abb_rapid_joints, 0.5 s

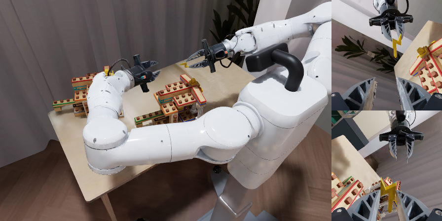R joints 40 -29 -60 -110 28 -36 2, 436 -49 343, 27 93 -25, 56 6 83, 21. L joints -13 -23 25 -95 -29 -46 -21, 465 96 366, 22 -95 -20, -49 7 -87, 30. Camera -238 542 957, 57 -40 -71, -58 -82 0
T_ROB_R: MoveAbsJ [39.8,-29.4,-59.6,-110.4,28.3,-36.1,2.2], vmax, fine, tool0;
T_ROB_R: g_MoveTo 20.9;
T_ROB_L: MoveAbsJ [-12.8,-23.1,24.9,-95.2,-28.6,-45.8,-21.2], vmax, fine, tool0;
T_ROB_L: g_MoveTo 29.8;

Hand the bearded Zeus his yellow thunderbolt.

T_ROB_R: MoveAbsJ [34.5,-34.4,-54.8,-107.3,27.8,-38.8,-4.1], vmax, fine, tool0;
T_ROB_R: g_MoveTo 0.0;
T_ROB_L: MoveAbsJ [-7.1,-24.5,19.7,-95.4,-28.1,-44.4,-18.8], vmax, fine, tool0;
T_ROB_L: g_MoveTo 31.0;
